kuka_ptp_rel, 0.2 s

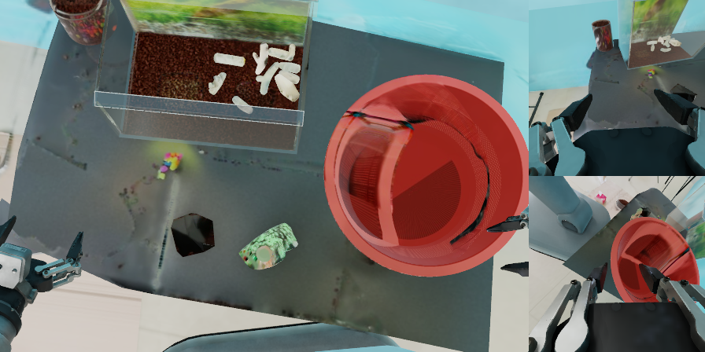R joints -128 27 69 106 6 40 -65, 187 -333 194, 4 64 -77, 90 32 31, 59. L joints 121 -49 -41 -114 -32 0 8, 286 319 123, 75 -24 -61, -31 -95 0, 100. Camera 135 6 1226, 18 -2 -98, -9 -100 0

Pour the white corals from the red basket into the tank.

R: PTP_REL {A1 -0.20, A2 0.02, A3 0.27, A4 -0.01, A5 0.10, A6 0.08, A7 -0.07}
R: GRIP(60.6)
